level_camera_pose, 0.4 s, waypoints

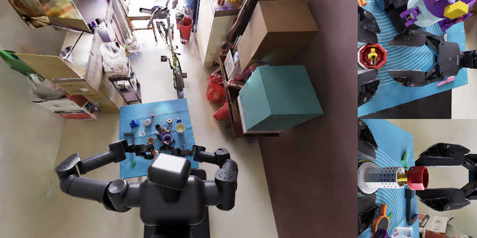R -172 1273 165, -97 26 0, 0 0 100, 58. L -214 1204 168, 51 86 1, 1 0 -100, 41. Camera 1341, -1 94 35, 100 1 0
R457818291403526500500500600058 L447801292551586501501500400041

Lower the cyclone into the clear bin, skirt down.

R447821292404526500500500600058 L446801292551586501501500400000
